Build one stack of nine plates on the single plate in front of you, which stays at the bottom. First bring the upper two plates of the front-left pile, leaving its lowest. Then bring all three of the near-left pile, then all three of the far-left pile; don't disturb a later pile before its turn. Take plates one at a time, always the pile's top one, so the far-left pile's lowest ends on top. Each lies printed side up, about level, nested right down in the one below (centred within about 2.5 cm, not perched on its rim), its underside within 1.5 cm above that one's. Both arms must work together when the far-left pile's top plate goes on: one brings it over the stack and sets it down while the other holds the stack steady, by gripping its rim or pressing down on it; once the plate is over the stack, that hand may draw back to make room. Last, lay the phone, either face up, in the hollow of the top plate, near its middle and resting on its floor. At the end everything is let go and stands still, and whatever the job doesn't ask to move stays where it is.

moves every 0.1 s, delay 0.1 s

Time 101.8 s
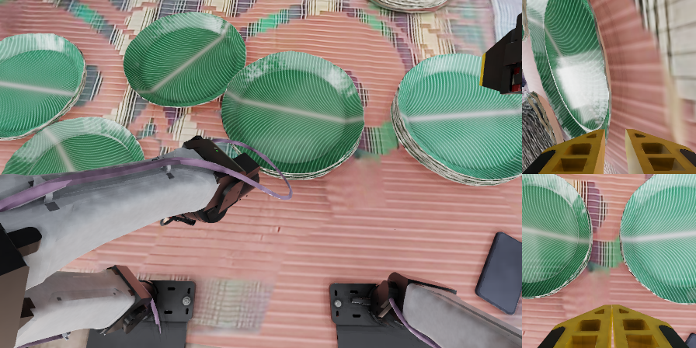C570 R569567308502588547600499497000 L442628285425564518562577482013

L478517507500502502500
L487506509501504503500
L492498508501505504500
L496493505501505505500
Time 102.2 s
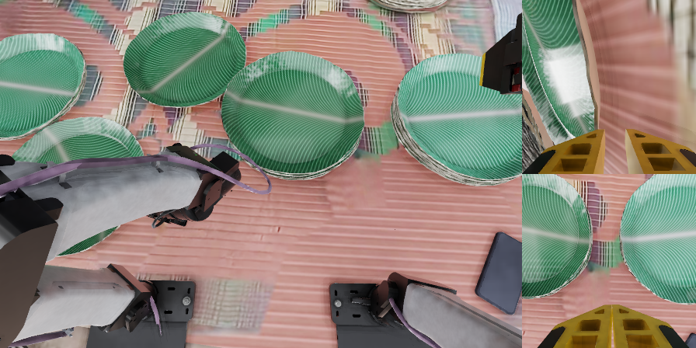C570 R569567308502588547600499497000 L438635286427566517564575484013

L495492502500504505500
L494492500499504506500
L494492500499504506500
L494492499499503505500
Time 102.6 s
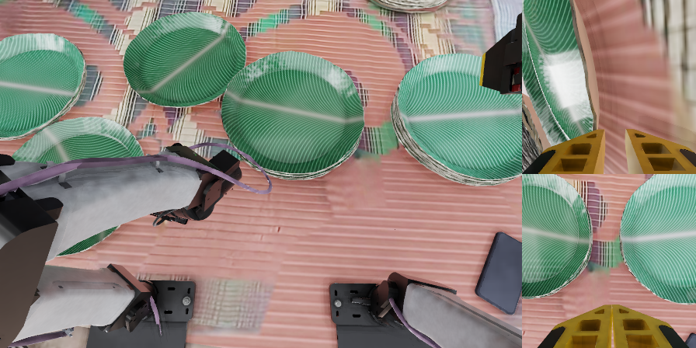C570 R569567308502588547600499497000 L438634287426565519562576483013

L496493498499502504500
L497495498
L498498498
L499499498
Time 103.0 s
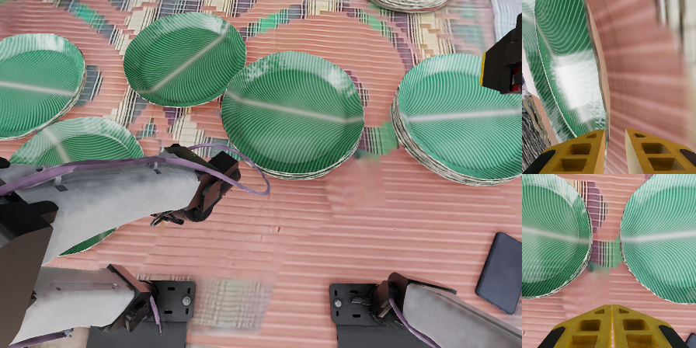C570 R569567308502588547600499497000 L437633287424562520559578482013

hold
hold
hold
hold
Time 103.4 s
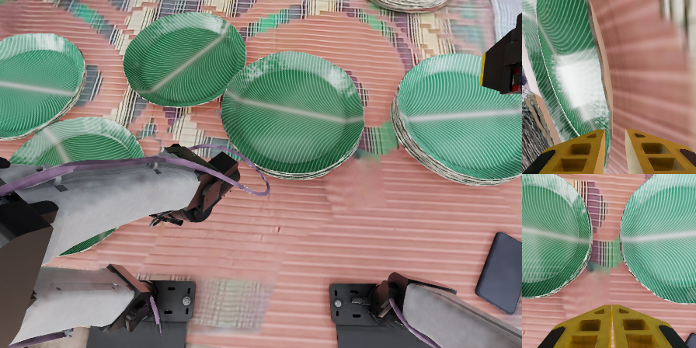C570 R569567308502588547600499497000 L436633286424562519559578481013

hold
L496502501
L492504503
L491505504
L492506506
L495506508
L497506508
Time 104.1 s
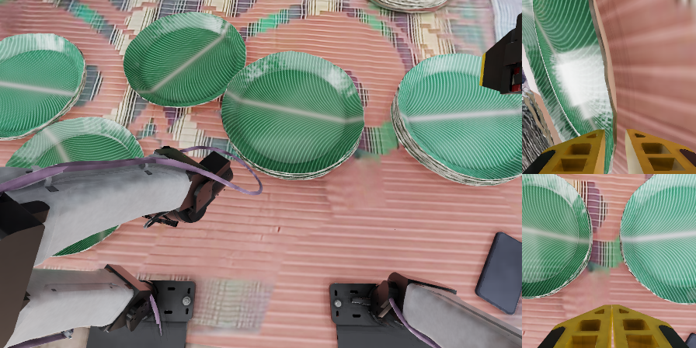C570 R569567308502588547600499497000 L433634286424562518559578480013

L499504508
L500503507
L501502506502500499495
L500501505502500499495
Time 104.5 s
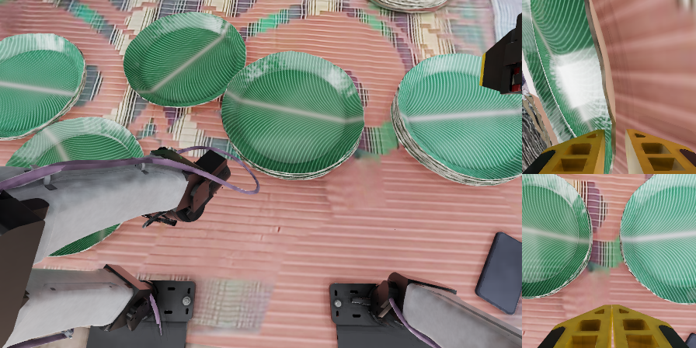C570 R569567308502588547600499497000 L433635287424562518559578480010

L500501504502500499495
L500501504502500499495
L501501504
L501500503
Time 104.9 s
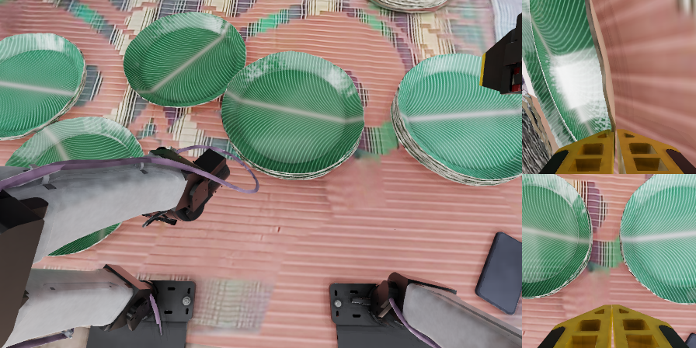C570 R569567308502588547600499497000 L433635287424563519560578481001

L501500503
L501500502
L501500502501500500506
L501500502
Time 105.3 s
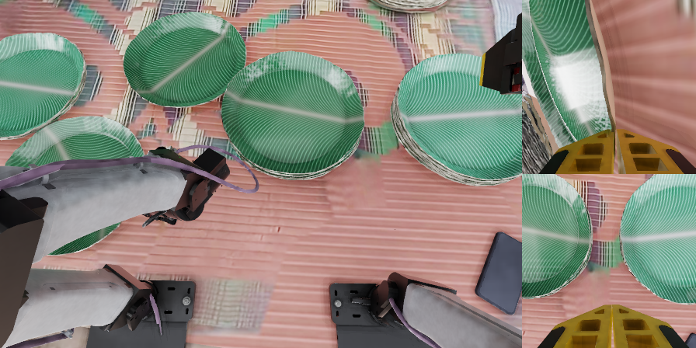C570 R569567308502588547600499497000 L433635288424563519560578481001

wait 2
L501495501
L500490501
L500490501
L500491500
L499494498
L498495497
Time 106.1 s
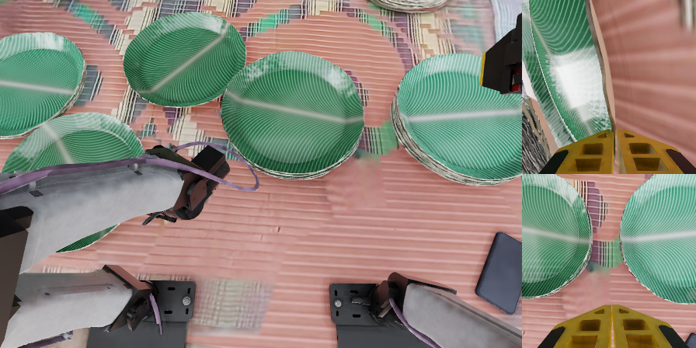C570 R569567308502588547600499497000 L433634289425563521561578483001

L498496498
L498496498
L499496498
L499497498
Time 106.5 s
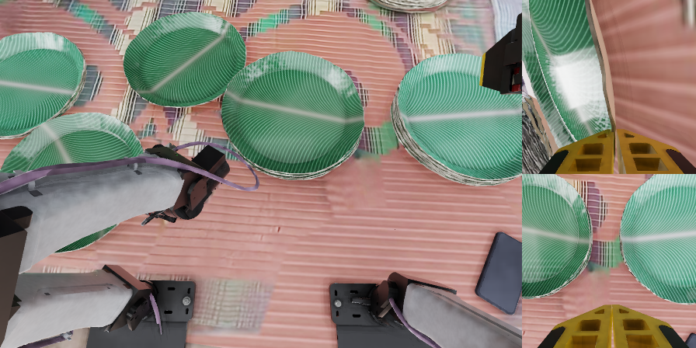C570 R569567308502588547600499497000 L433633288425563520560578482001

L499498499
hold
hold
hold
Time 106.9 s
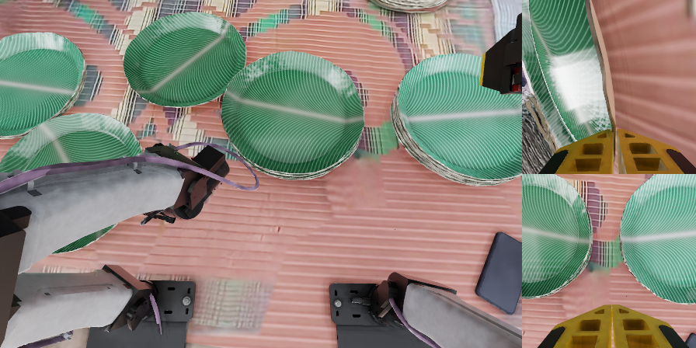C570 R569567308502588547600499497000 L433632288424562519559578481002

hold
L504496496
L507491491
L509477488
L509465487
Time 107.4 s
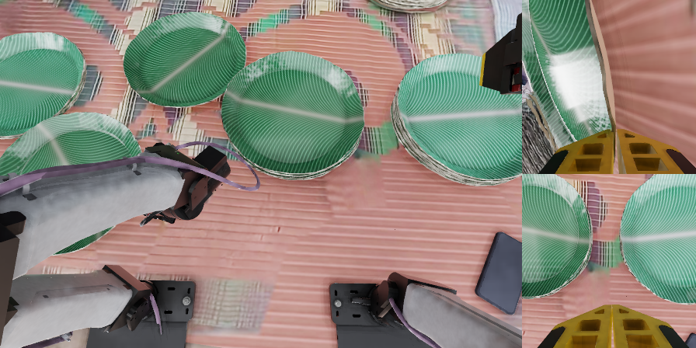C570 R569567308502588547600499497000 L435628287424562522559579483002

L511450488498502499500
L513442487496505500500
L523457491494515501500
L530475494493523503500
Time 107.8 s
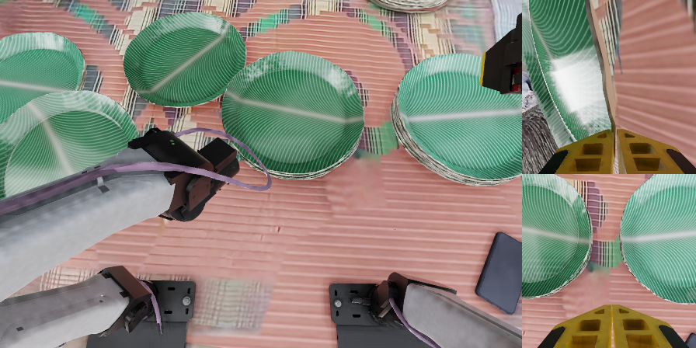C570 R569567308502588547600499497000 L441612288428563530560578482002

L536493498492529505500
L540499505493531505500
L544500511496533503500
L547500516498535501500
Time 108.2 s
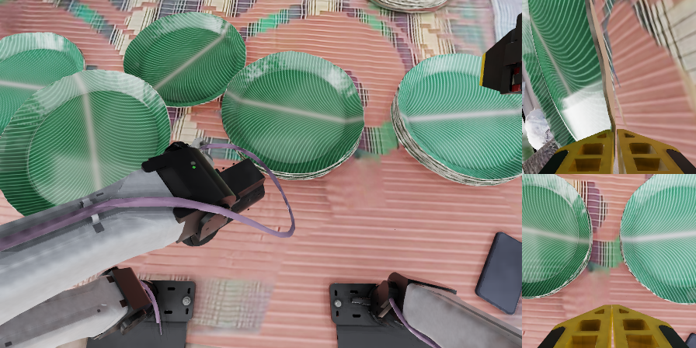C570 R569567308502588547600499497000 L454610288439562550546578458002

L551500518499536500500
L552500518500537500500
L553502518500537501500
L554503517500538502500
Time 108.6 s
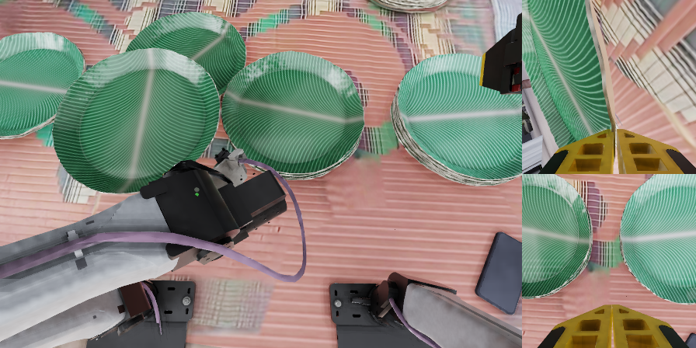C570 R569567308502588547600499497000 L468609293461563567530578444001

L556503517500539502500
L558503517500540501500
L561503517499540500500
L564503516499541498500
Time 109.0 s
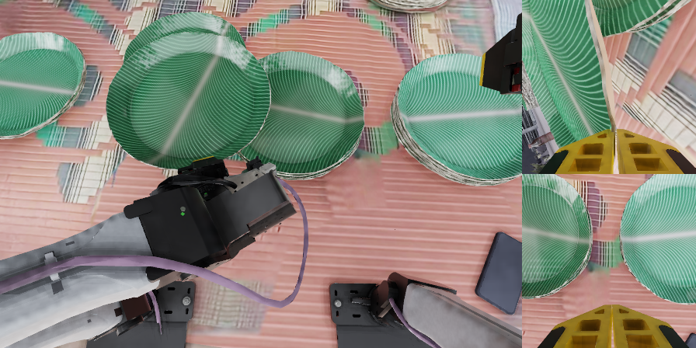C570 R569567308502588547600499497000 L479609296480562576508578438001

L564505514499540497500
L561507513500538496500
L556511510500534495500
L553515508501531495500
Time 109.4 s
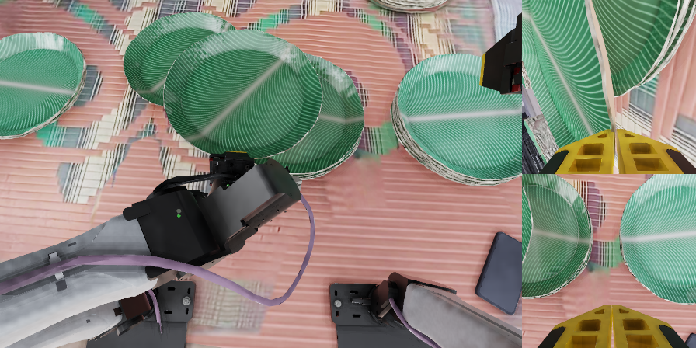C570 R569567308502588547600499497000 L494612300506564576485576437001

L545518506500525495500
L539517504501521494500
L531508503501515493500
L525502502502511493500
